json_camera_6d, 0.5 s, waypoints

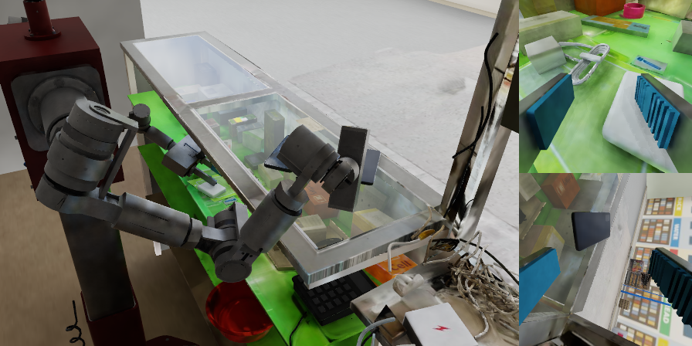R 197 -22 951, 29 -10 95, 15 -98 -14, 73. L -138 12 1497, 83 56 -6, -38 49 -78, 50. Camera 841, 0 -85 -53
{"right": {"position": [0.197, -0.022, 0.951], "rotation": [-0.946, -0.181, 0.269, 0.147, -0.979, -0.142], "gripper": 0.073}, "left": {"position": [-0.138, 0.012, 1.497], "rotation": [0.408, -0.672, -0.618, -0.382, 0.490, -0.784], "gripper": 0.050}}

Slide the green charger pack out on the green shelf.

{"right": {"position": [0.199, -0.021, 0.950], "rotation": [-0.944, -0.183, 0.274, 0.149, -0.979, -0.141], "gripper": 0.074}, "left": {"position": [-0.133, 0.017, 1.499], "rotation": [0.401, -0.676, -0.618, -0.378, 0.493, -0.784], "gripper": 0.050}}
